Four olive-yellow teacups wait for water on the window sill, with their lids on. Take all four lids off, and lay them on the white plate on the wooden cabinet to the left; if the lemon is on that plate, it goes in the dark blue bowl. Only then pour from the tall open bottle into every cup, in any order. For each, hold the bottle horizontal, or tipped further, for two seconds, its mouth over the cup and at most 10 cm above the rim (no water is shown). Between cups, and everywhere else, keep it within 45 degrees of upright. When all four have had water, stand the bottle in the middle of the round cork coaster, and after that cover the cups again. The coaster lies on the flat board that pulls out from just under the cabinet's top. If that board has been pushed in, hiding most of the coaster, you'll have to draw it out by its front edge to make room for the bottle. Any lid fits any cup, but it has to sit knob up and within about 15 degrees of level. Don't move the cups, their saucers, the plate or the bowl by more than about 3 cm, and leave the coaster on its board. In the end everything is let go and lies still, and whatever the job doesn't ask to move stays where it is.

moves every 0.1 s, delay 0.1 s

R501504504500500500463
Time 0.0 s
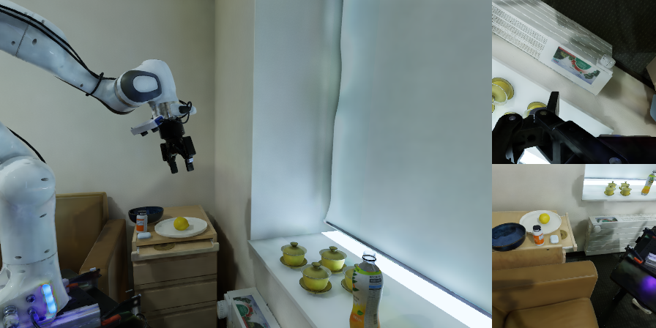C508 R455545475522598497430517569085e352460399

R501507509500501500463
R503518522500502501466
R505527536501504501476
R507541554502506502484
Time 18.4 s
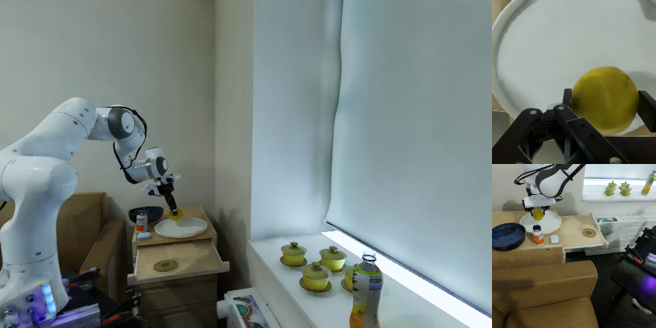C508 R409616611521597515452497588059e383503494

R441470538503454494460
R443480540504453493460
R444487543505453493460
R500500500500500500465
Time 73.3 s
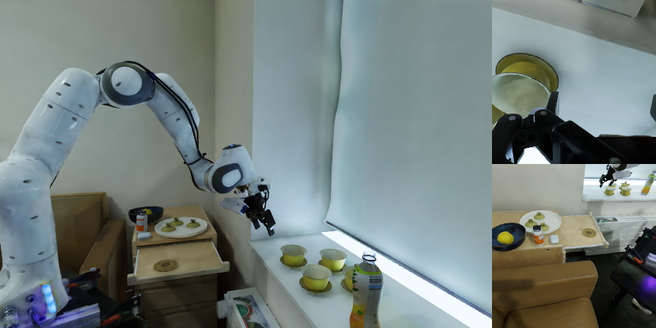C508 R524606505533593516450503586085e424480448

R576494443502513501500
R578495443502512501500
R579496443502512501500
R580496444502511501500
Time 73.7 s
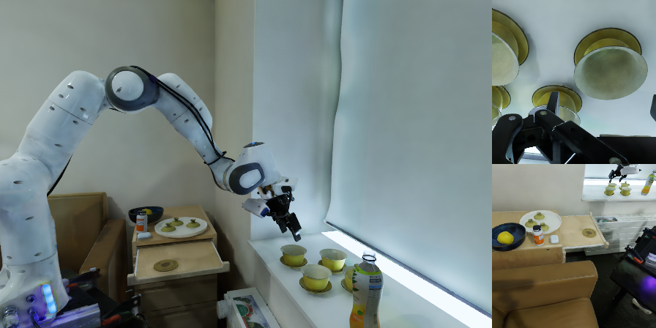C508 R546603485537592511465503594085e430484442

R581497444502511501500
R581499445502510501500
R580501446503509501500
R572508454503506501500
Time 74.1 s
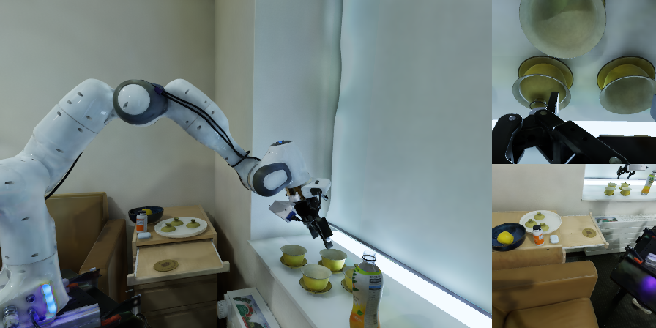C508 R567601465539592506479503598085e439494437

R565513461503504501500
R549523476503502501500
R535530489503500501500
R522529499503499501500
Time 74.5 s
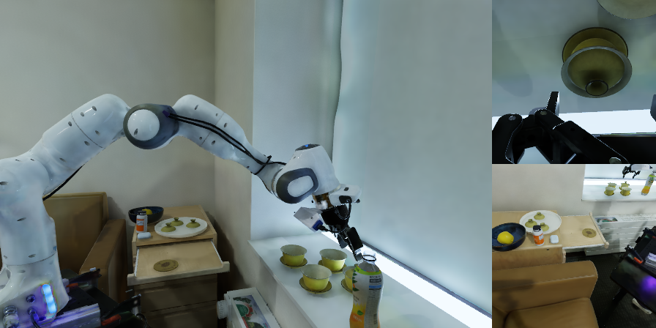C508 R583604451539592503487503599085e446508433

R514524504503498501500
R509513504503497501500
R507503503503498501500
R506497503503498501500
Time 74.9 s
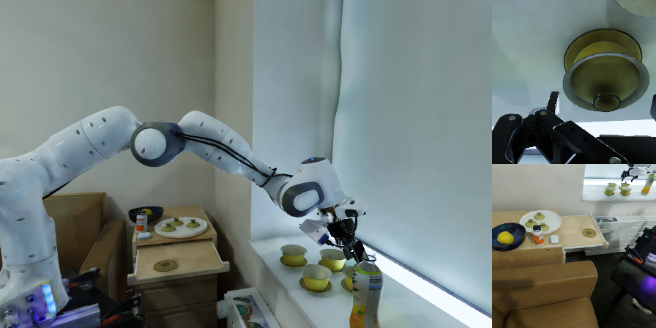C508 R586612451540592503487503599085e449517433

R504496502503498502500
R503497502503498502500
R502499502503498502500
R502499501502497502500
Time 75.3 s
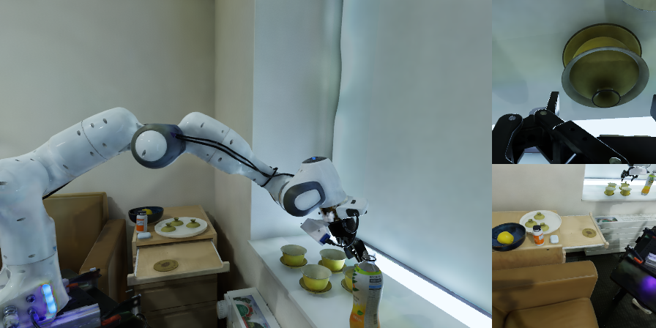C508 R587611452540592503487502599085e450518433

hold
hold
hold
hold
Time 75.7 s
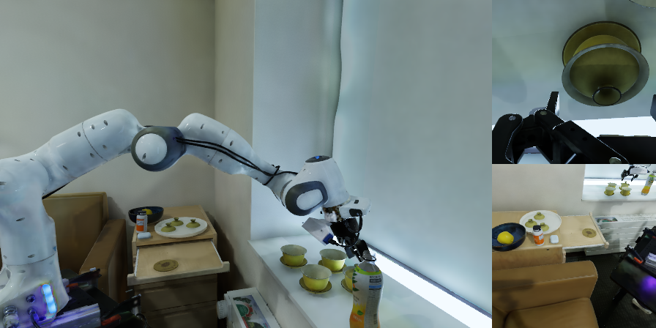C508 R588611451538592506485500599085e450519433

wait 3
R499501500
R500503500
R500503500
R500503500
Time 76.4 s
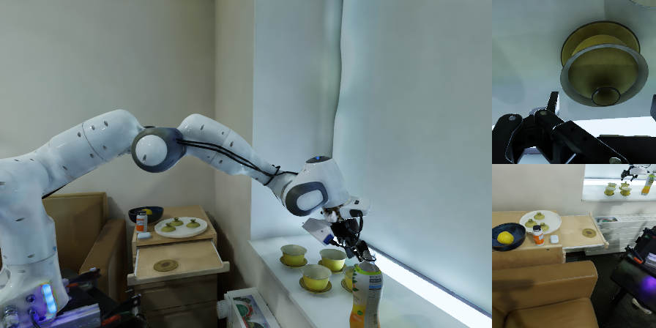C508 R588612452538592506485500599085e450520432

hold
hold
hold
hold
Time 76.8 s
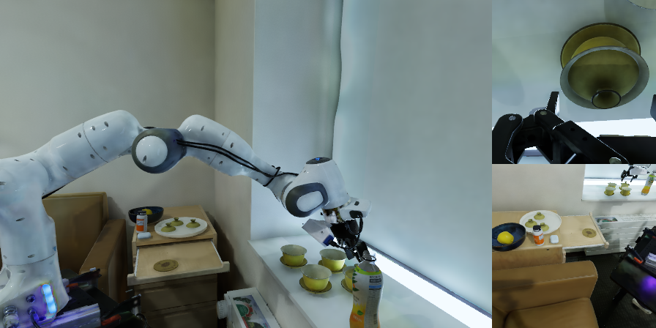C508 R588612452538592506485500599085e450520432

hold
R500500500500501500460
R500500500500501500460
R500500500500501500460
R500500500500501500460
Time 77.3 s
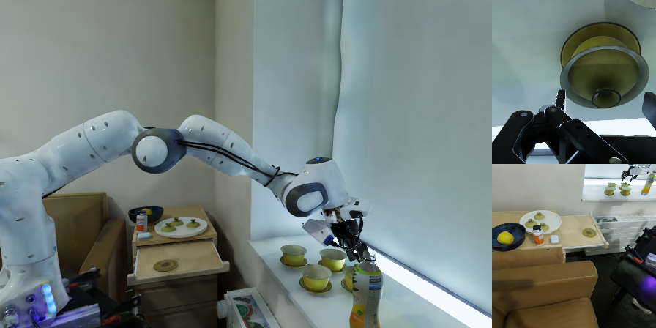C508 R588612452538592506485500599068e450520432

R500500500500501500460
R500500500500500500460
R500500500500500500460
R500500500500501500463
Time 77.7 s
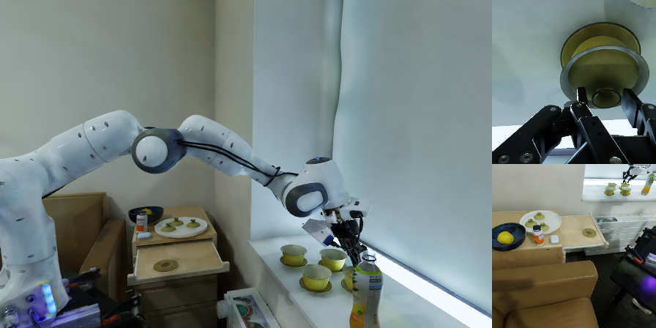C508 R588612452538592506485500599033e450520432

R500500500500501500472
R500500500500500500472
R500494500500500500472
R500488501
R495475504
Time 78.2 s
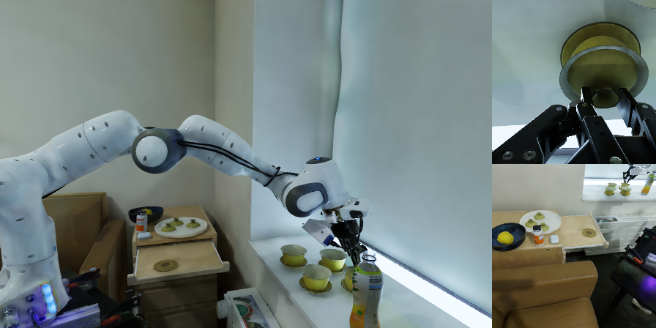C508 R588612452538592506485500599028e450520433

R490465508500499500490
R473463522500497501490
R455465533499495502490
R434474547499492502490
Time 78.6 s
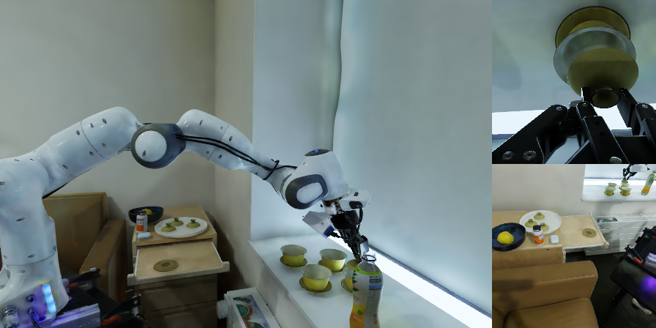C508 R588605455540592507483500599028e449516434

R419480556499490501490
R409487560499489501490
R402490559499488501490
R400491557499487501490
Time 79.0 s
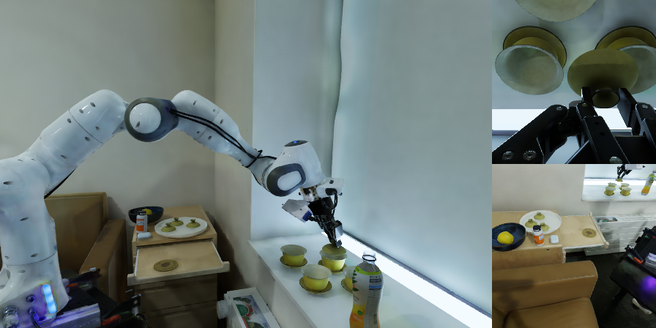C508 R572601474538592511474499596028e442500439

R401491555499486501490
R402492554498485500490
R405492554498484499490
R406493554499483499490
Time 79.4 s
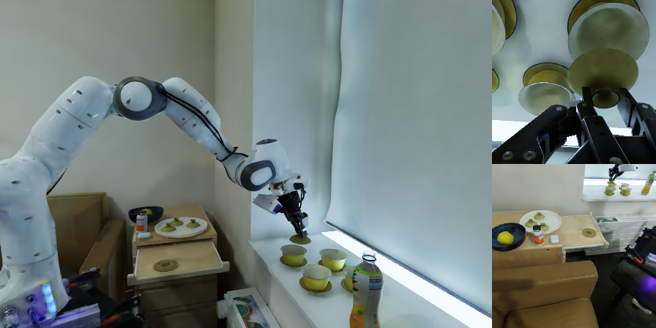C508 R549601495535592516460499592028e432488444

R408494555499483499490
R410495554499483498490
R411496554499483498490
R412497555500483498490
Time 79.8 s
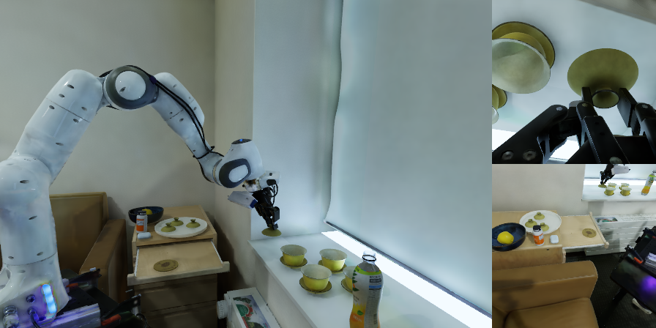C508 R526602515531593521446499584028e424481449

R413498555500482498490
R415499555500482498490
R417500554500482498490
R418500555500483498490
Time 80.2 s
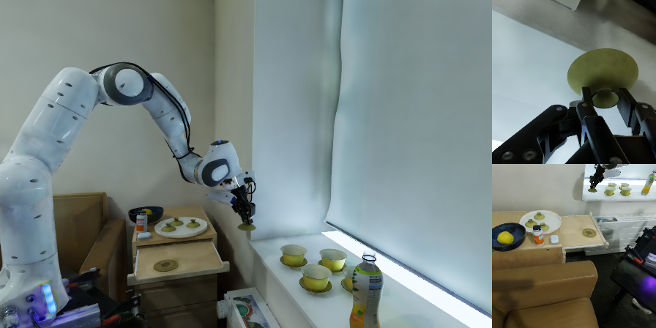C508 R502603535527593526432499573028e417478454

R419501555501483498490
R420502556501483498490
R421504556501483498490
R422507557501484498490
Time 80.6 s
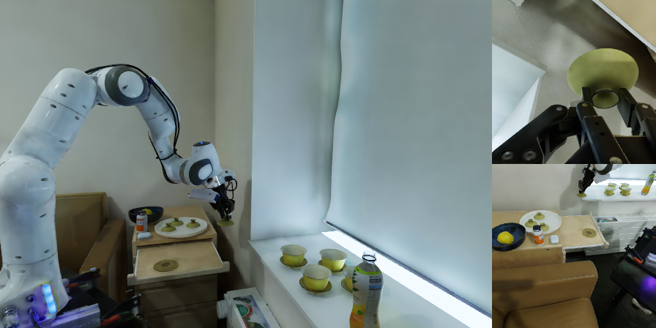C508 R479605554522593530420499560028e412478461

R424510559501484498490
R426513561501485498490
R429515563502485498490
R431519562502486498490
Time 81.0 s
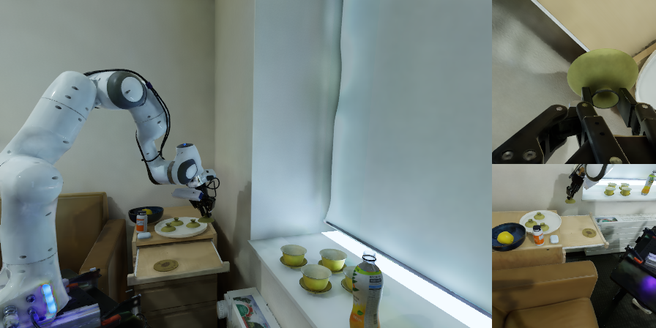C508 R455608571516593533412499547028e405480469

R433523562501487498490
R442529555501489498490
R450533549501491498490
R468537535501493498490
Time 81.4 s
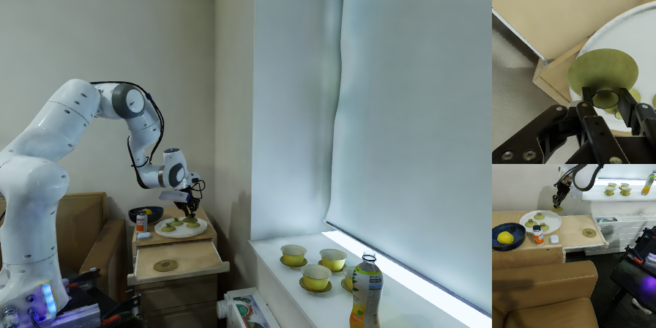C508 R434614589512593536407498536028e400487479

R482538524501495497490
R494532514501497497490
R500525509502498497490
R501517507502499498490
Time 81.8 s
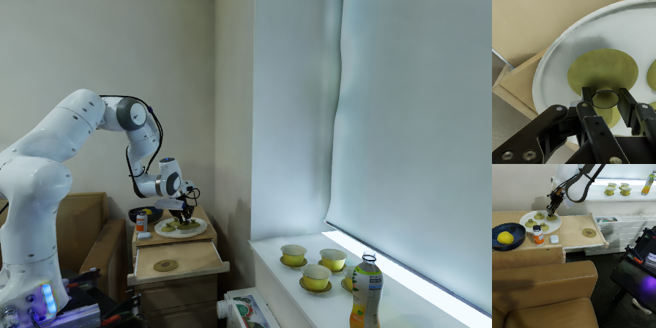C508 R427626595511593535405499532028e398496486

R500511505503499498490
R499505505503499498490
R498501504502499498490
R497500502
